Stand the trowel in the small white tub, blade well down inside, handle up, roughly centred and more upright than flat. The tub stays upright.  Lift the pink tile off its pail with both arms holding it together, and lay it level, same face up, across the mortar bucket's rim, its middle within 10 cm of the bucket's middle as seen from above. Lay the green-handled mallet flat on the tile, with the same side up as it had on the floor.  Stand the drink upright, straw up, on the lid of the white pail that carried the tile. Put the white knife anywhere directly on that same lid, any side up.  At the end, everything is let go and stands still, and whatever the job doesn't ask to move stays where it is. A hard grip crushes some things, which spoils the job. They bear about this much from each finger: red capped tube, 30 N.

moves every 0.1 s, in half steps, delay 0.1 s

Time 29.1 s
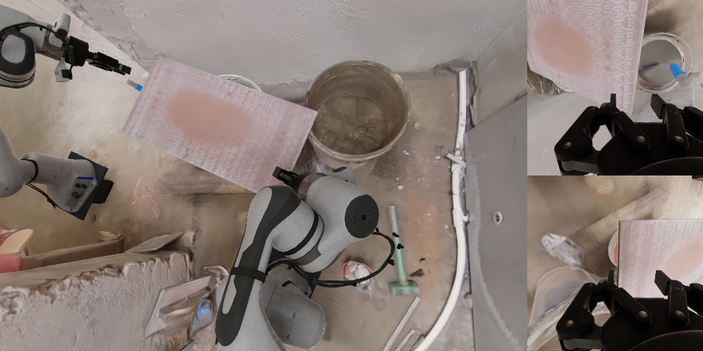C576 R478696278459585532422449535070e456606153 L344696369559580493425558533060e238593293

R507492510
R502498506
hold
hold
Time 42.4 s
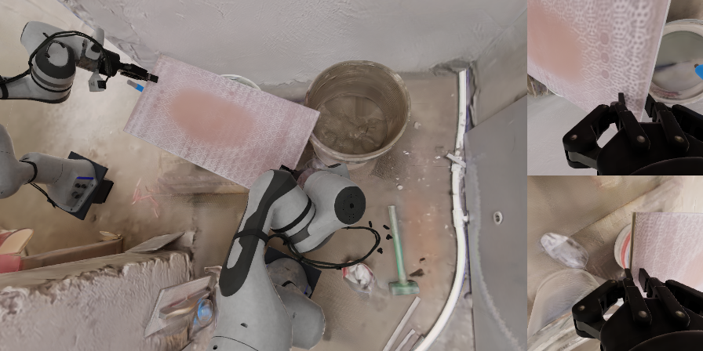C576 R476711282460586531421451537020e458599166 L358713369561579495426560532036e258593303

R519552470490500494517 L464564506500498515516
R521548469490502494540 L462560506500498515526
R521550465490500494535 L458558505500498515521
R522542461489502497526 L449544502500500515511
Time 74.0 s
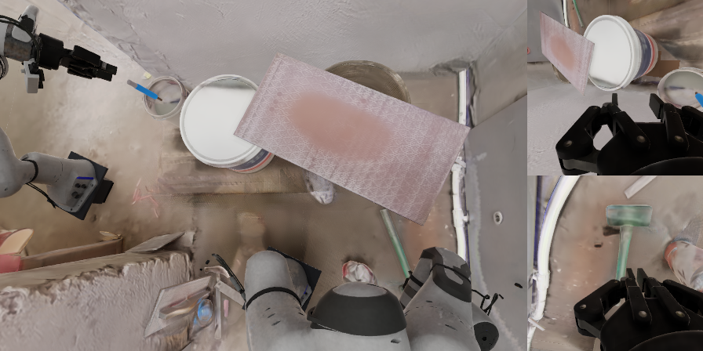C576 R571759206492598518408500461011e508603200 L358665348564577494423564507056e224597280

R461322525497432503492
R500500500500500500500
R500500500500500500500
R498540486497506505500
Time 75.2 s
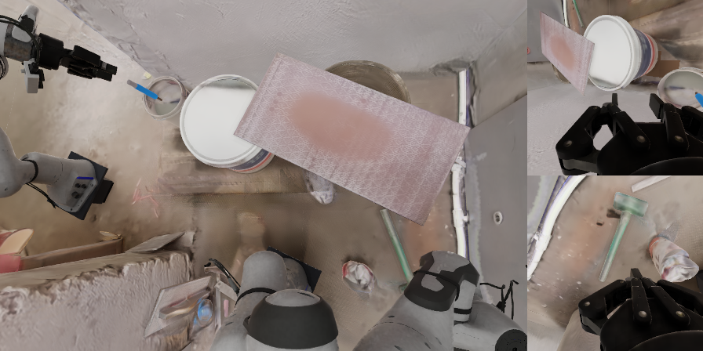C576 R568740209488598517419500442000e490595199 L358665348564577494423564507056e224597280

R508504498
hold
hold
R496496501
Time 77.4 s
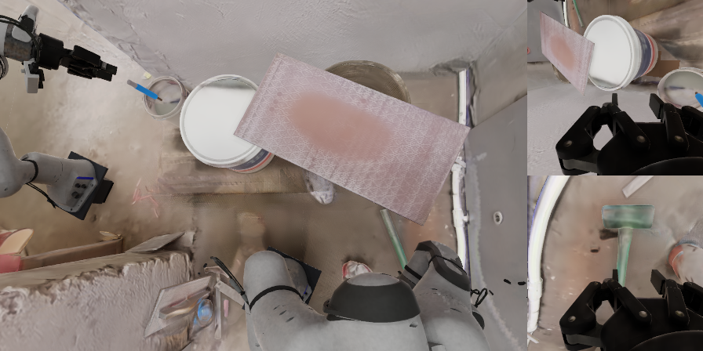C576 R570773206495599516405500468059e518610203 L358665348564577494423564507056e224597280

R518606503504506501500
R514592506504504501500
R512580507504504501500e560570463
R511558509504504501500e544552465
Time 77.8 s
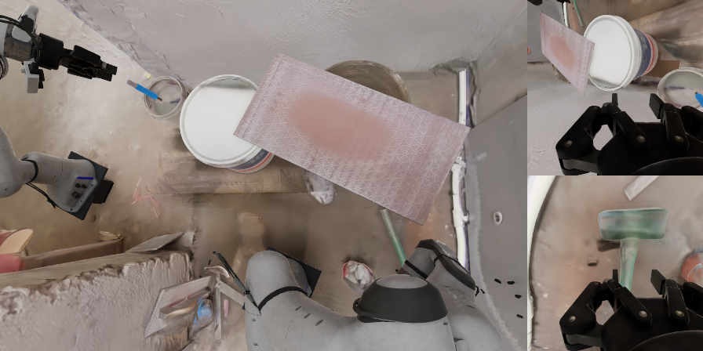C576 R572785206495599516405500470059e528619201 L358665348564577494423564507056e224597280

R510540508
R508526508
R508518508
R507516510504504501460
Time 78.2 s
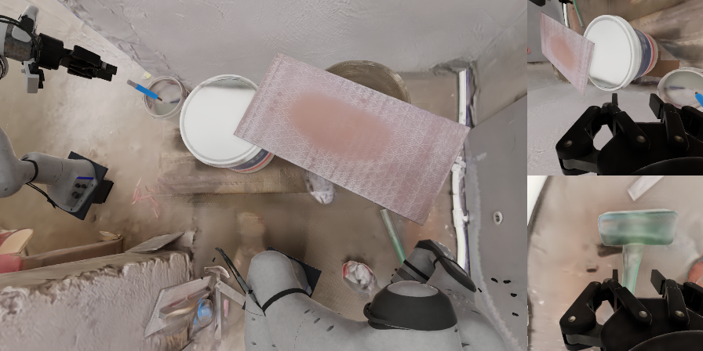C576 R572789205495599516405500470059e532623198 L358665348564577494423564507056e224597280

R505518511504504501460
R502516506502502501460
R501514502502502499460
R500510500500502500465
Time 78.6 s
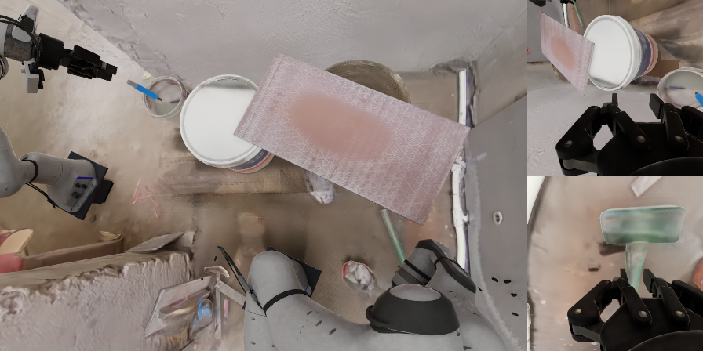C576 R573790207495598518404500471032e533624197 L358665348564577494423564507056e224597280

R498508501500500500470
R498508501500500500470
R498508501500500500470
R498508501
R498508501
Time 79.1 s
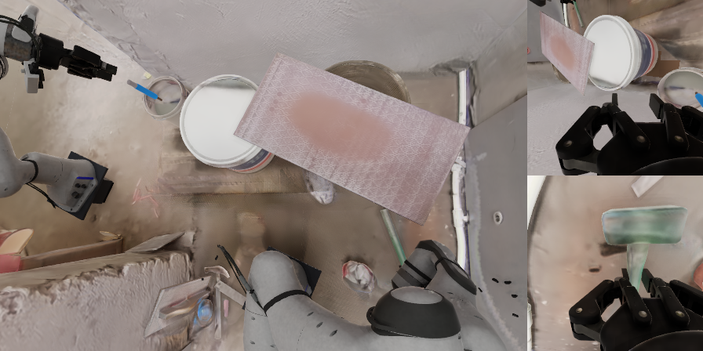C576 R573790207495598518404501471030e533624196 L358665348564577494423564507056e224597280

R498508501
R498508501
R498508501
R498508501
R498510501500500500516
R498510501500500500516
R498512501500500500516
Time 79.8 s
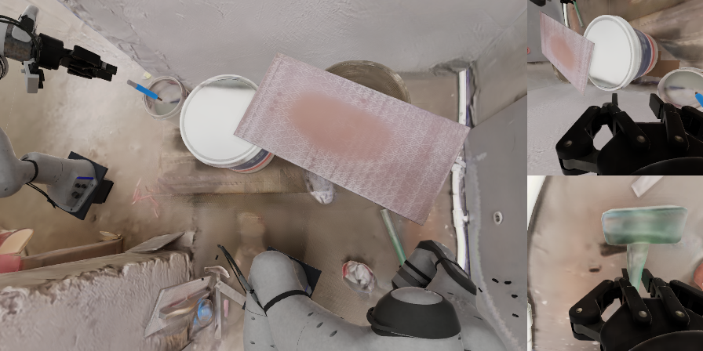C576 R573790207495598518404501471033e533625196 L358665348564577494423564507056e224597280

R498512501500500500509
R500506500
hold
R502496499
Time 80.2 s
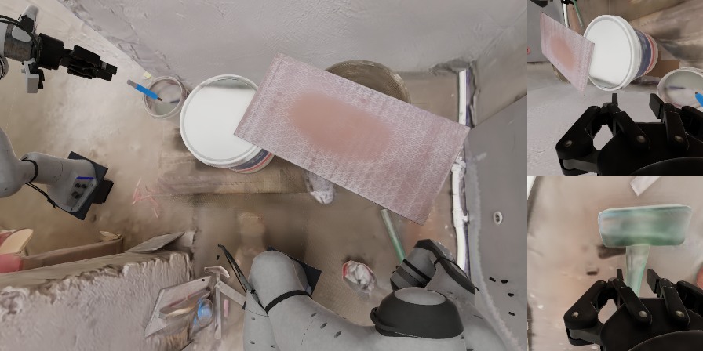C576 R573793207495598518404500472046e534627195 L358665348564577494423564507056e224597280

R502492499
R502492499500498500460
R500492500500498500460
R498494501500498500460
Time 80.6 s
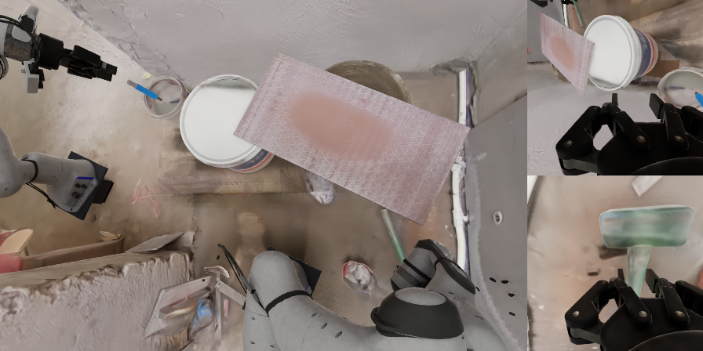C576 R573793207495598518404501472032e535627195 L358665348564577494423564507056e224597280

R498494499500498500467
R498494499500498500469
R498494499500498500469
R498494499500498500469
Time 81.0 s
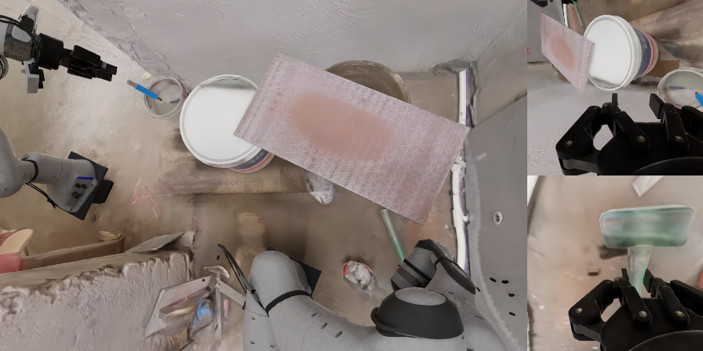C576 R573793207495598518404501472031e535627195 L358665348564577494423564507056e224597280

R498494499
R498494499
R498494499
R498494499
R498494499
R498492501
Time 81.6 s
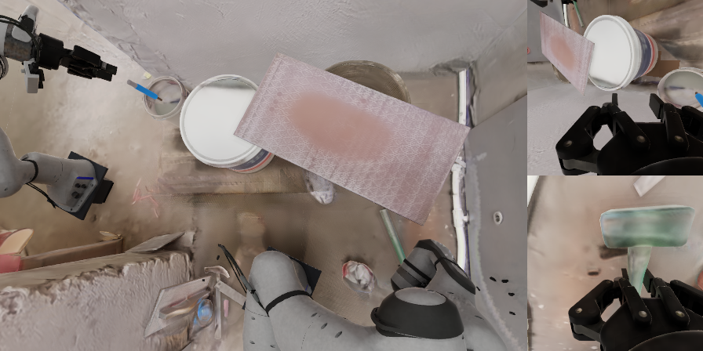C576 R573793207495598518404501470031e535627195 L358665348564577494423564507056e224597280

R496494501
R497494503
R497494503
R497494503
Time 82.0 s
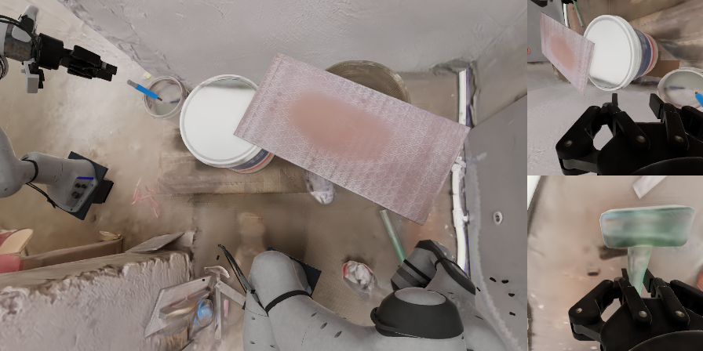C576 R573793206495598518404501471031e534626195 L358665348564577494423564507056e224597280

R499496502
hold
hold
hold
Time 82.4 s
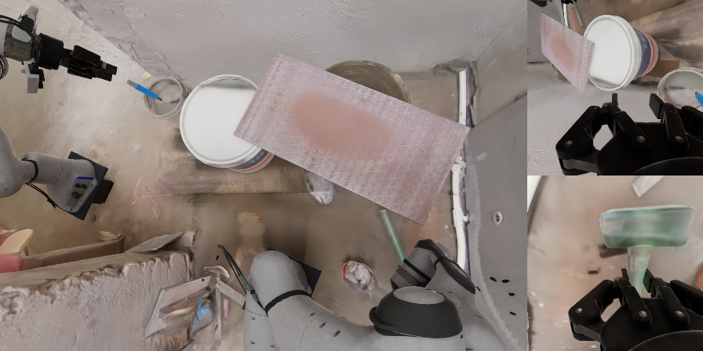C576 R573792207495598518404501471031e534626196 L358665348564577494423564507056e224597280

hold
hold
hold
R501482502
R501462502
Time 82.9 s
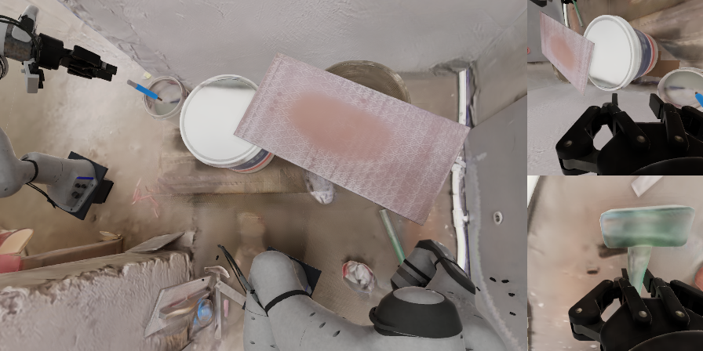C576 R573792207495598518404501471031e533625196 L358665348564577494423564507056e224597280

R500424500500496500490
R500394500500492500490
R496364499498482501490
R493348496498474499490
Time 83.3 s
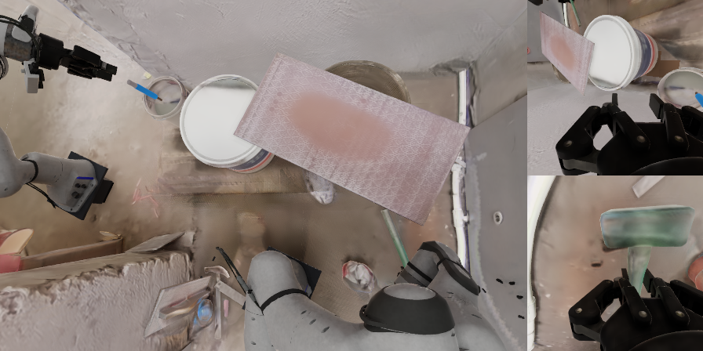C576 R574784207494598519405500468031e528619198 L358665348564577494423564507056e224597280

R486334494498462499490
R481328493498454499490
R478326496498450499490
R475326501496450499490
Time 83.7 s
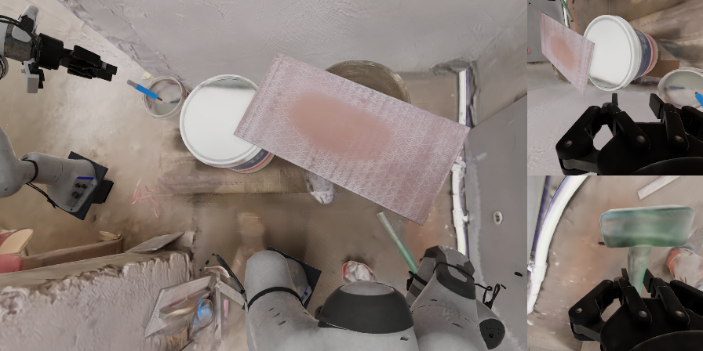C576 R574761207491598518413501451031e511605200 L358665348564577494423564507056e224597280

R473330516495454497490
R470334527495456497490
R468342542496462495490
R466348551496466495490
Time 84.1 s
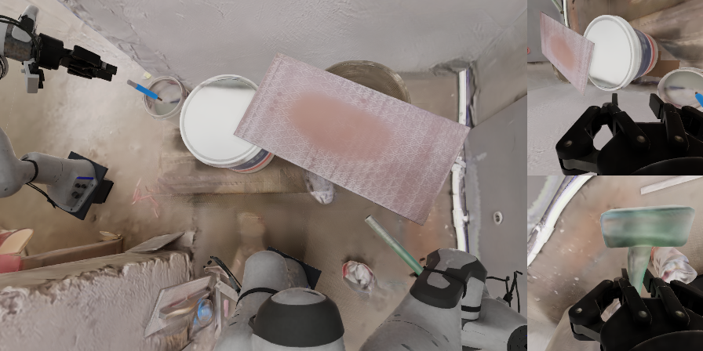C576 R570736211486598516427500432031e489595199 L358665348564577494423564507056e224597280

R463356562495472495490
R463362570495476495490
R465366576492480494490
R468368579492482494490
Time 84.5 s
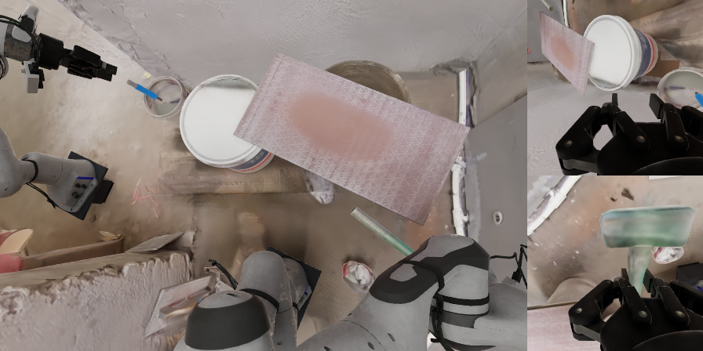C576 R562715223483597515438501422031e470592198 L358665348564577494423564507056e224597280

R470378587492486494490
R473386597494488493490
R473408613494490493490
R471426628496492495490
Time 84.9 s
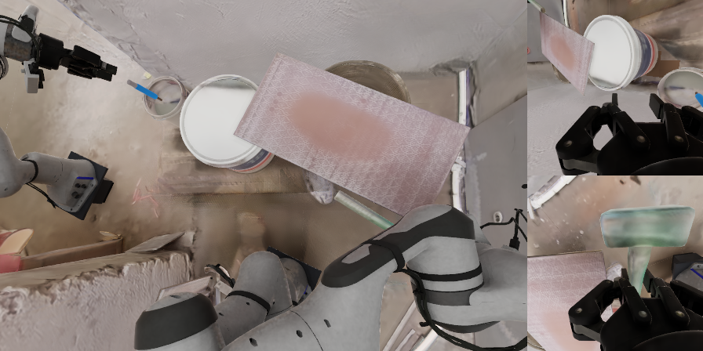C576 R552696239483598511446500416031e455593197 L358665348564577494423564507056e224597280

R469454643e508498500
R467474650e526496505
R469492656
R472502659
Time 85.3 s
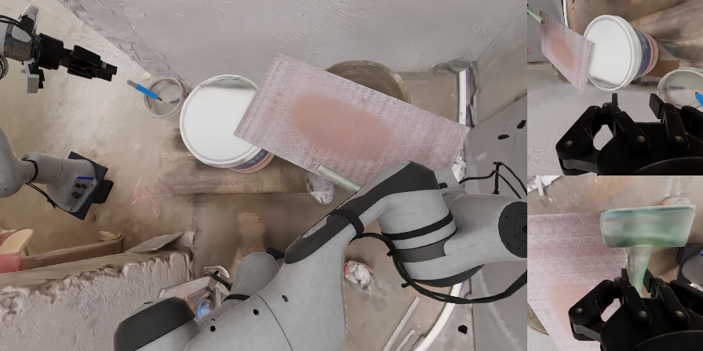C576 R543691257484598509448500414031e452593196 L358665348564577494423564507056e224597280

R479508665
R485512672503506497490
R491522671503506497490
R493530670503506497490
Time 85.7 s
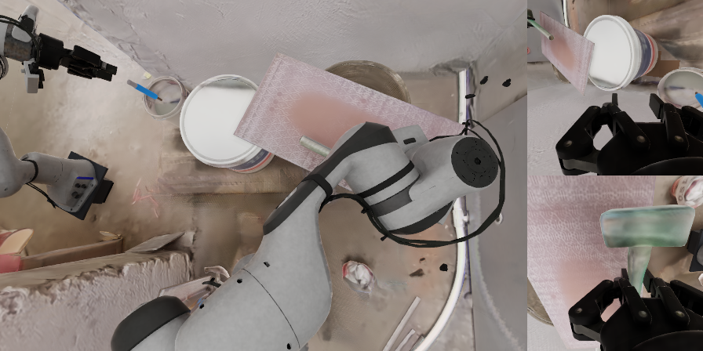C576 R531692280484598508448498415031e455593199 L358665348564577494423564507056e224597280

R505548646506504498490
R514562625506504498490
R527568596506504500490
R533568576506504500490
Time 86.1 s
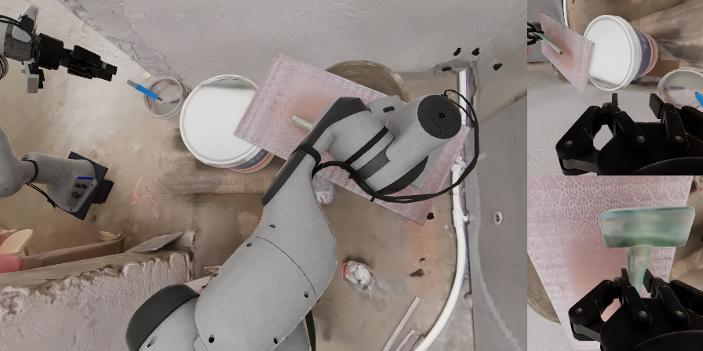C576 R527699293484598507448498415031e462592204 L358665348564577494423564507056e224597280

R538560562506504498490
R536552556505504496490
R535534551505502495490
R533518545505502495490
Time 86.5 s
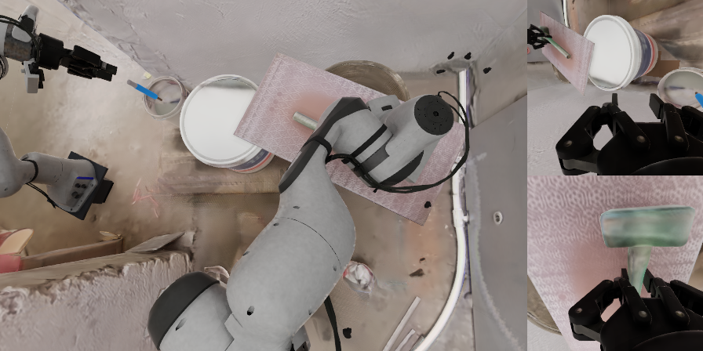C576 R527708297482598508447497415031e469592208 L358665348564577494423564507056e224597280

R533506538505500495529
R533504537504500493529
R533504537504500493529
R530506535504502493521
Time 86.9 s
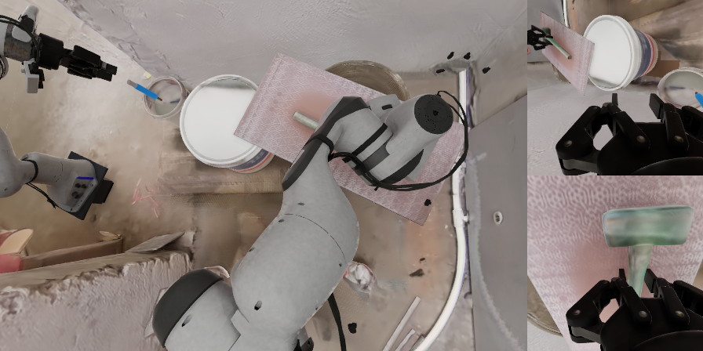C576 R529708299483598509447499415048e471593210 L358665348564577494423564507056e224597280

R524512527503502495511
R515516517
R511514509
R508510508
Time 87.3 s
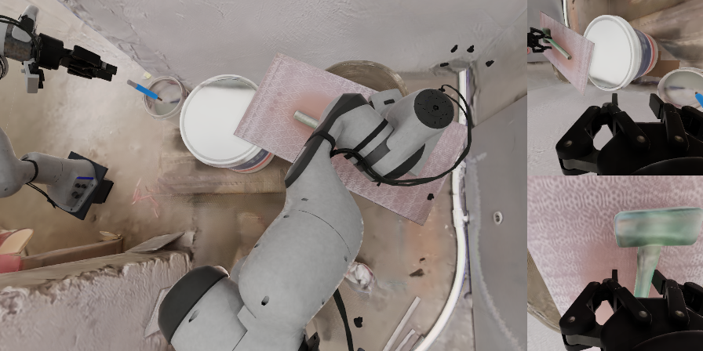C576 R530708302485598510446500416060e472593211 L358665348564577494423564507056e224597280

R507504504
R507502502
R504500501
hold
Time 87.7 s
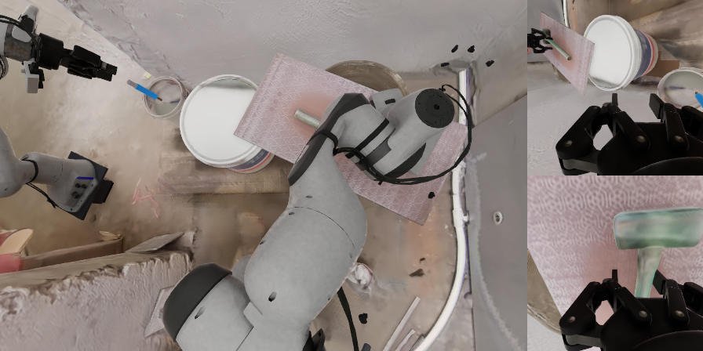C576 R531709303485598510446500416060e474593211 L358665348564577494423564507056e224597280

hold
hold
R497482490
R491466482
R495426474
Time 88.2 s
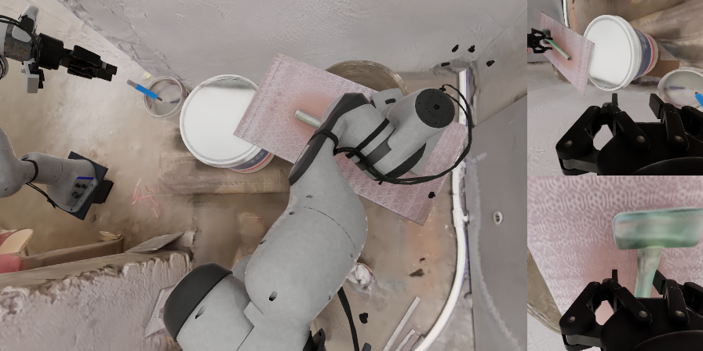C576 R531709303485598510446501416060e473593211 L358665348564577494423564507056e224597280

R497390466498504501500
R514380440496512499500
R528388415493520498500
R554424379490532494500
